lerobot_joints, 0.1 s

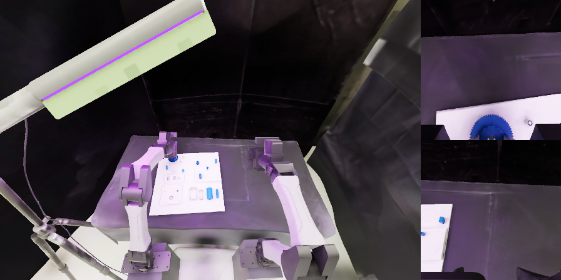R joints -1 71 71 -41 0 1, 335 -255 224, 75 -1 -66, -2 -100 -1, 74. L joints -6 123 94 -21 0 0, 527 199 50, 64 -6 -77, -10 -99 0, 31. Camera -102 -9 882, 67 -3 -74, -3 -100 1
{"right_j1.pos": -0.7, "right_j2.pos": 71.3, "right_j3.pos": 70.7, "right_j4.pos": -40.7, "right_j5.pos": 0.1, "right_j6.pos": 0.6, "right_grip.pos": 100, "left_j1.pos": -5.7, "left_j2.pos": 122.7, "left_j3.pos": 93.6, "left_j4.pos": -20.8, "left_j5.pos": 0.1, "left_j6.pos": 0.1, "left_grip.pos": 41}

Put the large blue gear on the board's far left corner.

{"right_j1.pos": -0.7, "right_j2.pos": 71.3, "right_j3.pos": 70.7, "right_j4.pos": -40.7, "right_j5.pos": 0.1, "right_j6.pos": 0.6, "right_grip.pos": 100, "left_j1.pos": -5.6, "left_j2.pos": 123.5, "left_j3.pos": 92.3, "left_j4.pos": -19.3, "left_j5.pos": 0.2, "left_j6.pos": 0.2, "left_grip.pos": 32}
